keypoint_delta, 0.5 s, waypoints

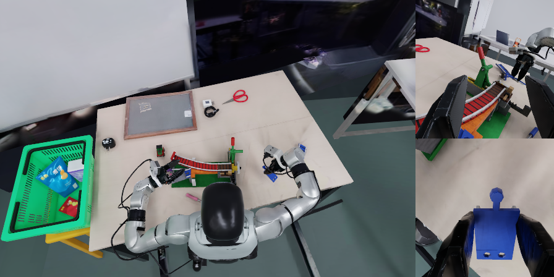R 248 1021 436, -45 89 1, 62 30 72, 39. L -133 898 406, 85 -14 51, 45 -32 -83, 52. Camera 1095, -2 86 51, 100 2 0

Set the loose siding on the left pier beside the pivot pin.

R436480507419387531356372478 L606525552476419448529450460
